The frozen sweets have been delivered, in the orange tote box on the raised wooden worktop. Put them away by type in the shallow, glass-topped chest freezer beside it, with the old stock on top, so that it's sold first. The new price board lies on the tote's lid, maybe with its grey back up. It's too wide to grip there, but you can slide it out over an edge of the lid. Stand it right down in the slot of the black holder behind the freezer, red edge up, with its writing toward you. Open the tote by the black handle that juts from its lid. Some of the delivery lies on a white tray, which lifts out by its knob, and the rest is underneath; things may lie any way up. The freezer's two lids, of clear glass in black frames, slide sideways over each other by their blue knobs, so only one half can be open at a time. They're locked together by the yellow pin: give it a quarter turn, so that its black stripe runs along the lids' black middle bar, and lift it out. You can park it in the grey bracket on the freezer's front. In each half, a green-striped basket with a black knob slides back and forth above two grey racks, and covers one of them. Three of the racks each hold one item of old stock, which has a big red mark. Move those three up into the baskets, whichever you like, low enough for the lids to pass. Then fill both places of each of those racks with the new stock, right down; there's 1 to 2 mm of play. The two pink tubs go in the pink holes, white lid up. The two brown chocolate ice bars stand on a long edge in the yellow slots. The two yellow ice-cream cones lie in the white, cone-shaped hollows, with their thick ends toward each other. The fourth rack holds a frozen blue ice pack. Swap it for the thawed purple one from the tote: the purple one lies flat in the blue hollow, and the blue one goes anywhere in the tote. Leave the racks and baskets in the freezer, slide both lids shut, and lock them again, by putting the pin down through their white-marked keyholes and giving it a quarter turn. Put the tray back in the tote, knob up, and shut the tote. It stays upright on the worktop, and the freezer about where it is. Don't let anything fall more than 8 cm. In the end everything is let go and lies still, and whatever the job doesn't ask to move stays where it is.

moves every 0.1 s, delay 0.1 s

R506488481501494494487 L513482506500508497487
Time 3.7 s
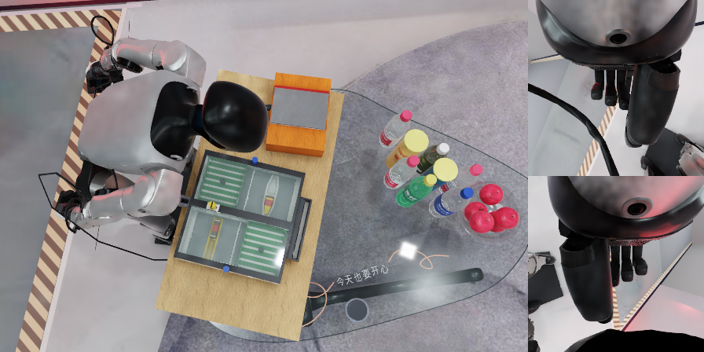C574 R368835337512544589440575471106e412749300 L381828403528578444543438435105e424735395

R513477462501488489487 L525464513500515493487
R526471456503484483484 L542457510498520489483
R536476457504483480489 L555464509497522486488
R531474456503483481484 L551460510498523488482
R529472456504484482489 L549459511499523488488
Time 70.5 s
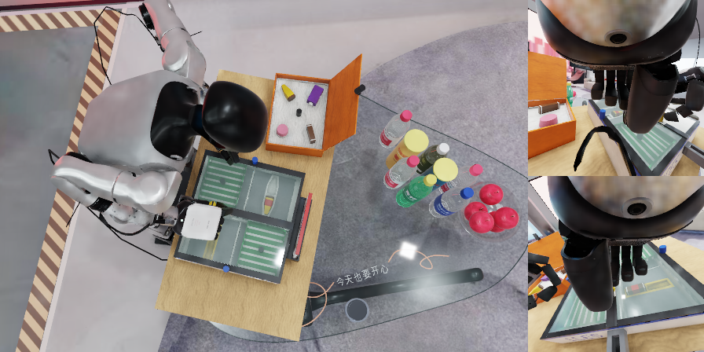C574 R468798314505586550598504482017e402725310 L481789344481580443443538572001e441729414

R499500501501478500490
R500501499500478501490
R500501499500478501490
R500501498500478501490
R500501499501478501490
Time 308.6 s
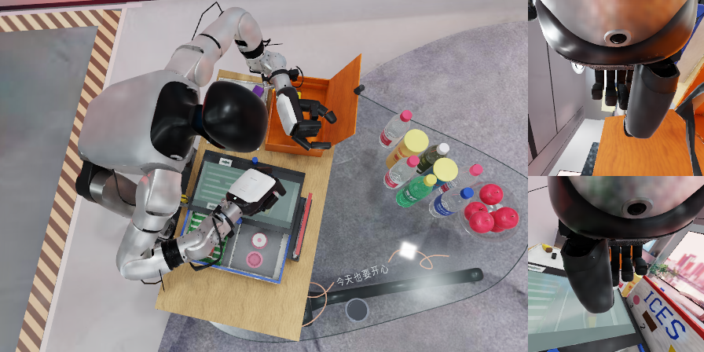C574 R506792320542591501536483592033e431752272 L544776357585551485521494598053e487733409

R502503499490489483490
R502504500493492487490
R500507500495495492490
R499510501498498497490e503495494
R498512502e505494491
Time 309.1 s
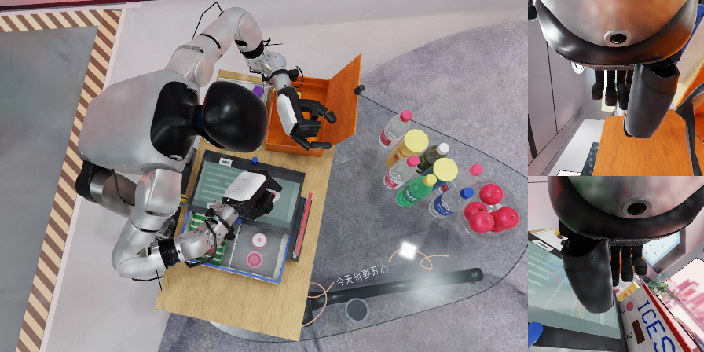C574 R508794319557582496523488597033e430751272 L544776357585551485521494598053e487733409

R498509503
R499507503
R499507502
R498508502e506496494
R498508502
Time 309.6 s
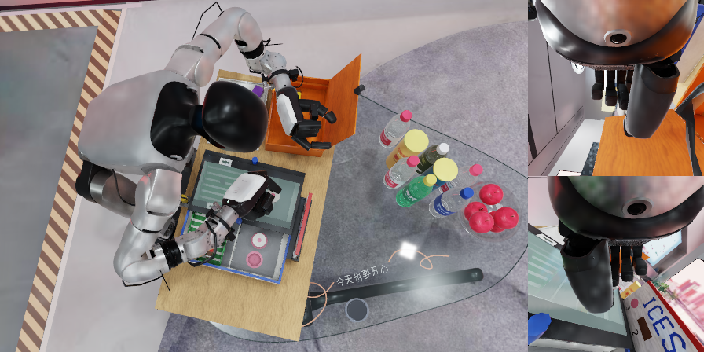C574 R507798319557582496523489597033e431750270 L544776357585551485521494598053e487733409

R499508502
R499505503
R498503502
R498501502
hold
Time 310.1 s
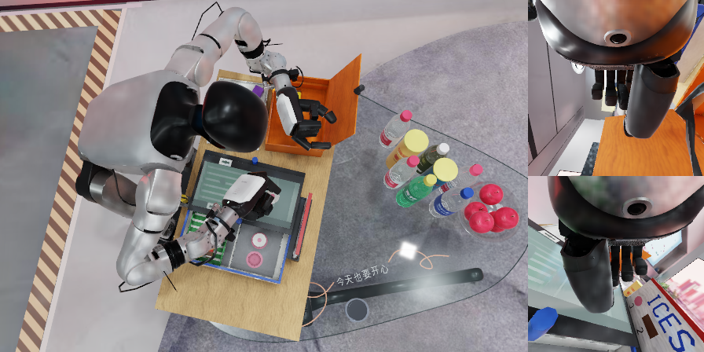C574 R507800320557582497524488596033e433749269 L544776357585551485521494598053e487733409

hold
hold
hold
hold
R499500501500500500536 L485499500496499505500
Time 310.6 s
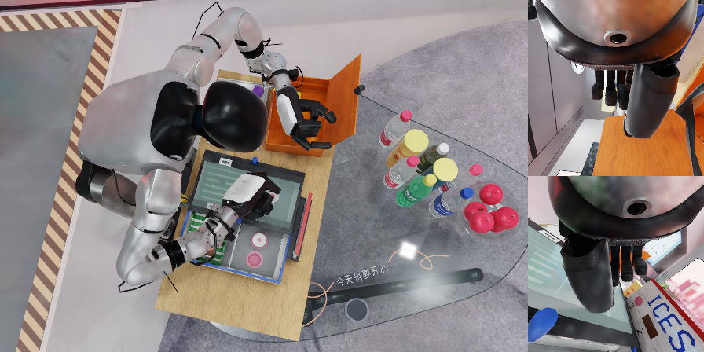C574 R507800320557582497523488596033e433749269 L544776357585551485521494598053e486733409

R500500500500500500536 L470497499491499510500
R500500500500500500525 L470497498491499510500
R500492500501501503506e508489489 L469495496489498511500
R500483500502503505500e510483485 L464495496488498513500
R500482503504504505500 L468497498490498512500
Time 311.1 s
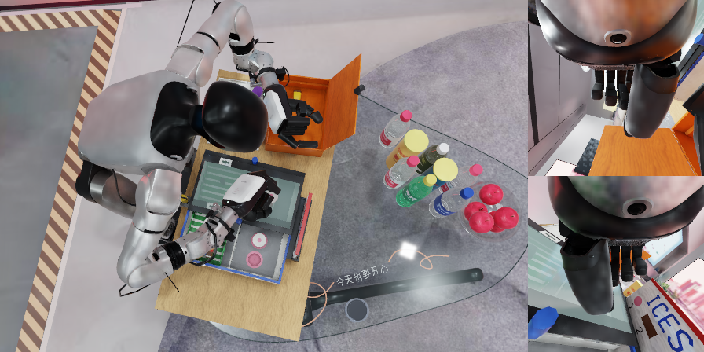C574 R506798319555584496524490597055e434747267 L532773357577560480518509598053e483730412

R501487503506507508500 L466497496489499512500
R502492500506509511500 L461497496488499513500
R501494501505507510500 L466497497490499511500
R501495501505508511495 L465496497490499511500
R501496500505508512495 L460496496489499513500
